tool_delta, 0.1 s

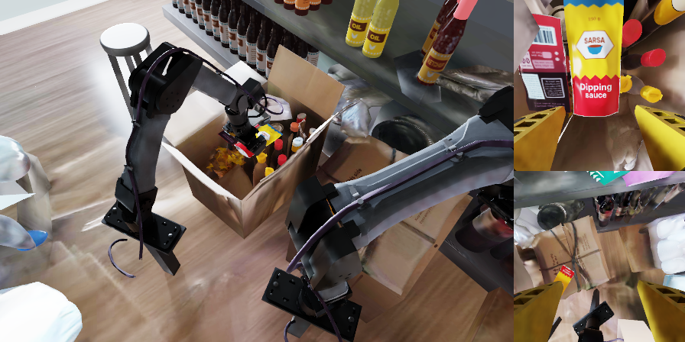R 379 442 269, 42 87 24, 49 0 -87, 93. L -33 792 678, 16 97 16, 70 0 -71, 89. Camera 1094, 0 82 58, 100 0 0

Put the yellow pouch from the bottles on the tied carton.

R500500500500500500500 L498499505500500500499
